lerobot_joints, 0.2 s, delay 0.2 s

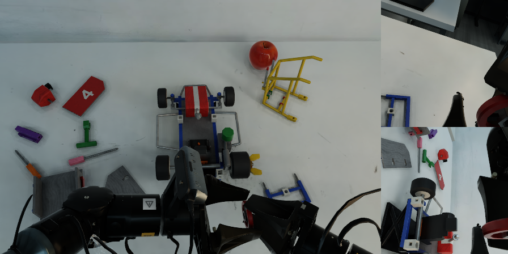R joints 25 61 -22 -55 -35 -39, 235 -74 218, 58 78 -22, 27 7 96, 43. L joints -32 92 -49 75 -54 -69, 233 -62 222, 6 -98 -21, -95 -12 29, 61. Camera 97 23 684, 53 0 -85, -1 -100 0
{"right_j1.pos": 24.6, "right_j2.pos": 61.4, "right_j3.pos": -21.6, "right_j4.pos": -54.9, "right_j5.pos": -35.3, "right_j6.pos": -39.5, "right_grip.pos": 43, "left_j1.pos": -32.1, "left_j2.pos": 91.7, "left_j3.pos": -48.9, "left_j4.pos": 75.1, "left_j5.pos": -54.4, "left_j6.pos": -68.6, "left_grip.pos": 61}

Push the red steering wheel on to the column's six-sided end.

{"right_j1.pos": 24.3, "right_j2.pos": 61.5, "right_j3.pos": -21.7, "right_j4.pos": -55.5, "right_j5.pos": -35.7, "right_j6.pos": -39.1, "right_grip.pos": 0, "left_j1.pos": -32.0, "left_j2.pos": 92.0, "left_j3.pos": -49.4, "left_j4.pos": 75.6, "left_j5.pos": -54.8, "left_j6.pos": -68.8, "left_grip.pos": 0}
